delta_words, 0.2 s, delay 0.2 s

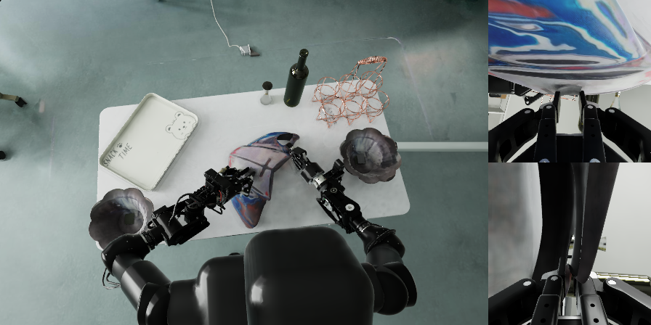R 164 1100 420, -53 20 82, -8 -98 18, 10. L 7 1058 305, 65 47 60, -74 20 64, 26. Camera 1166, -1 95 31, 100 1 0

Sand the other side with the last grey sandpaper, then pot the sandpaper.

R right 1 down 10 near 5 tipnear 1 tipright 1 close 10 L right 14 up 4 near 8 tipaway 2 cw 1 tipleft 2 close 26
